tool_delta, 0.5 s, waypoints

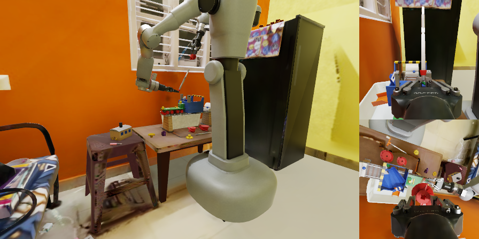R 106 -179 1458, -33 93 -18, -62 -36 -70, 36. L -14 115 1371, 85 24 46, 48 -2 -88, 10. Camera 450, 0 25 97, 100 -1 0

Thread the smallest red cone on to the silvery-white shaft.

R498499509501501500464 L517492510500507501490
